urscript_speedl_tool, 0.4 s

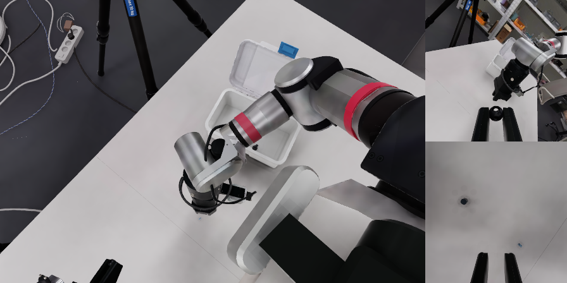R -13 882 113, 7 98 -19, -17 -18 -97, 18. L -200 668 -51, 36 30 88, 78 -61 -11, 14. Camera 940, 0 95 31, 100 0 0

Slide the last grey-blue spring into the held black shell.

speedl(in_tool([-0.043, 0.094, 0.048, 0.36, -0.04, -1.46]), a=5) # right
rq_move(204) # right
speedl(in_tool([0.000, 0.000, 0.000, 0.00, 0.00, 0.00]), a=5) # left
rq_move(255) # left
